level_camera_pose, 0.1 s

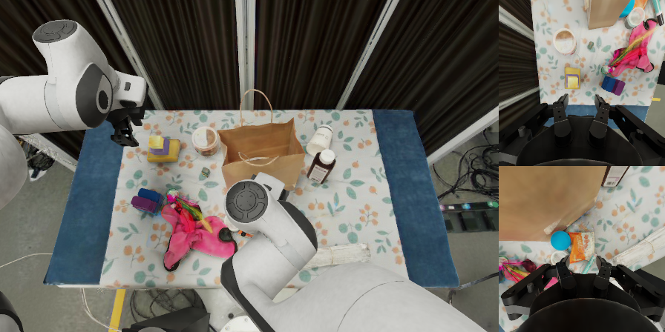R 9 758 160, 7 99 11, 88 -1 -48, 58. L -321 657 379, 0 100 -1, 0 -1 -100, 55. Camera 879, -2 92 39, 100 2 0
R502689290507599511588499452058 L420664345500600499500499400055

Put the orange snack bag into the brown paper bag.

R502695290507599512588500452058
